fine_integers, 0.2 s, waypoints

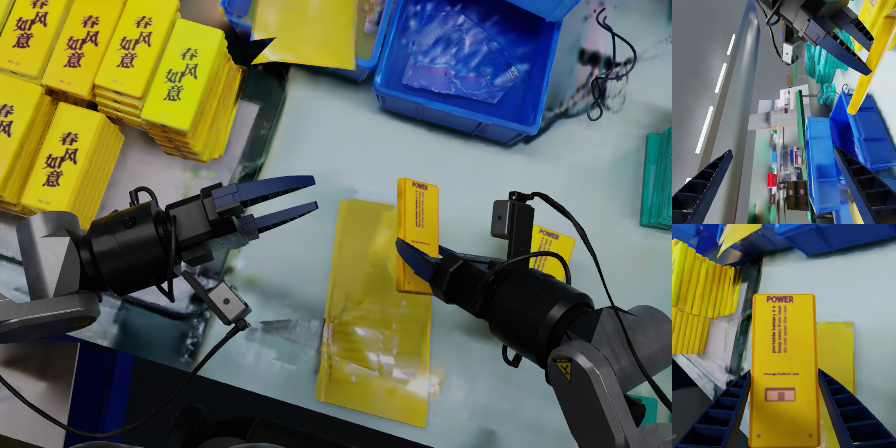R 350 -68 145, 35 65 -68, 21 -76 -62, 64. L 348 82 279, 57 -82 0, 0 -1 -100, 102. Camera 175 -6 1013, 20 6 -98, 28 -96 0
35035,-6808,14516,-23763,-1044,-5292,6354,34811,8228,27878,-5911,18731,-18810,10174

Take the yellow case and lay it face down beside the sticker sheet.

34424,-7042,12400,-25063,-1774,-5859,5046,34810,8227,27867,-5905,18730,-18822,10186
